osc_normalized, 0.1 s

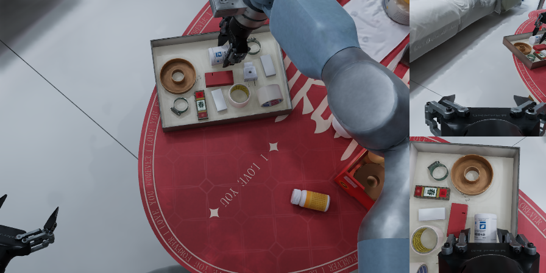R 635 -48 23, -6 25 -97, 98 20 -1, 48. L 299 330 129, 77 -22 -59, -25 -97 3, 104. Camera 163 4 1101, 25 -1 -97, -2 -100 0

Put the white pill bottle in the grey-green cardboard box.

[0.003, -0.002, 0.078, 0.000, 0.000, 0.000, 0.06, 0.000, 0.000, 0.000, 0.000, 0.000, 0.000, -1.00]
